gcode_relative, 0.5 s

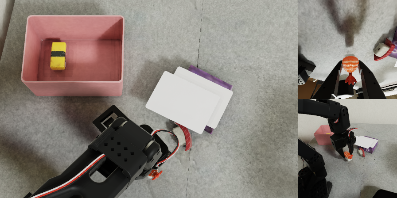R 125 -83 43, 7 -4 -100, 72 -69 8, 21. Camera -24 -98 675, 35 3 -94, 10 -100 0

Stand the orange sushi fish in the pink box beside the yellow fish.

G91 G1 X75.6 Y62.8 Z60.9 A4.5 B-13.1 C-12.4 S10.7
